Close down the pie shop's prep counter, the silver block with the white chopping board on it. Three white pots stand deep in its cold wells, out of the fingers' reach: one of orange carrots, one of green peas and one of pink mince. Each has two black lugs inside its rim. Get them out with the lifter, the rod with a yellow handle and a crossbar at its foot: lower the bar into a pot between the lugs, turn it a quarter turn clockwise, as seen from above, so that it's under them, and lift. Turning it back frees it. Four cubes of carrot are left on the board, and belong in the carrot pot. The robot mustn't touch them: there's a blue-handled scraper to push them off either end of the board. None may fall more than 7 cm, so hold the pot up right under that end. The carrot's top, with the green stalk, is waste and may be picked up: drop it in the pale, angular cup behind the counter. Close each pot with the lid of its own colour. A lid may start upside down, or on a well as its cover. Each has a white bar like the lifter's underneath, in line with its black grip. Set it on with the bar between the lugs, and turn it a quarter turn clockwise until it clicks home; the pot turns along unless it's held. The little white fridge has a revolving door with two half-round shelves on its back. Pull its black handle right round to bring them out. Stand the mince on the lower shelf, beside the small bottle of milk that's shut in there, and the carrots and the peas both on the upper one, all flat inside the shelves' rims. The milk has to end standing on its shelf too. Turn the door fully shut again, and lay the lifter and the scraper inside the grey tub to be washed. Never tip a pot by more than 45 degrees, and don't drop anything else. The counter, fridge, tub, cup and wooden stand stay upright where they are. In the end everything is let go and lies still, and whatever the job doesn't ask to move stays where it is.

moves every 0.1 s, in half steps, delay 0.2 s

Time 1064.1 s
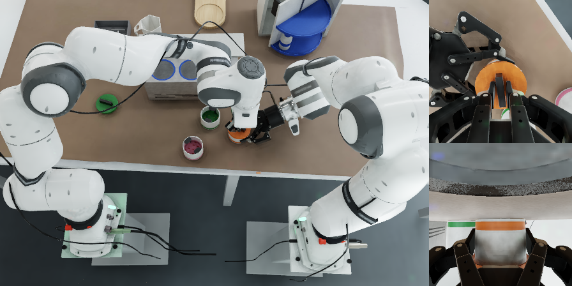C568 R522771365412540475527500404070e590643319 L525761366500600499427500432025e413656348

R504504500
R504504500
R504504500
R504504500
R504504500
R504504500
R504504500 L500488498
R504504500 L500474498
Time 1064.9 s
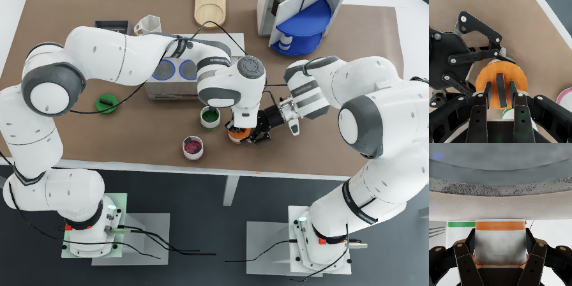C568 R522771365412540475527500404070e590643319 L525761366500600499427500432030e413656349

R504504500 L494444498
R504504500 L490412501
R504500500 L462398508500494500510
R504496500 L435398520502492500510
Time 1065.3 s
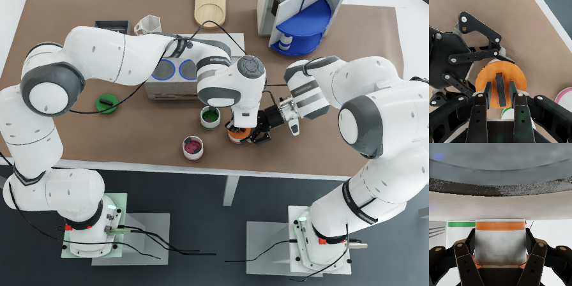C568 R522771365412540475527500404070e590643319 L525759366500600499427499431030e411656348

R504486500 L392424532504490502510
R504478500 L358454538506488506500
R504466500 L332486537506486508500
R504454500 L324506534504486508500
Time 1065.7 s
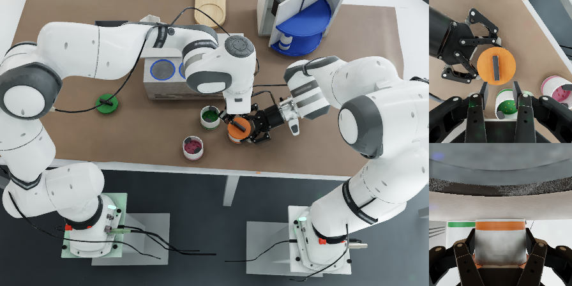C568 R522771365412540475527500404070e590643319 L517745369504600496432500427040e401652344

R504442500 L323518530502486506500
R502430498 L329518528500486504500
R508414508498506504490 L333516521498486500500
R513402515498512506490 L337514517496484496500
